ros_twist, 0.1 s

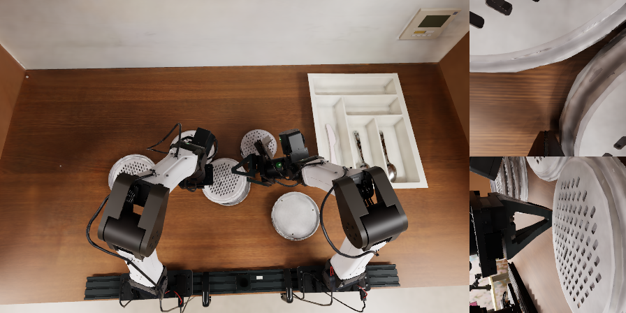R 301 0 80, -1 90 -43, 2 -43 -90, 92. L 294 137 18, -2 0 -100, 2 -100 0, 0. Camera 35 45 931, 36 -3 -93, -3 -100 2

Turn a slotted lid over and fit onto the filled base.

right_twist: {linear: {x: -0.001, y: -0.001, z: -0.015}, angular: {x: -0.02, y: 0.01, z: 0.02}}
right_gripper: {position: 0.093}
left_twist: {linear: {x: -0.002, y: -0.001, z: -0.004}, angular: {x: 0.00, y: 0.00, z: 0.00}}
left_gripper: {position: 0.000}
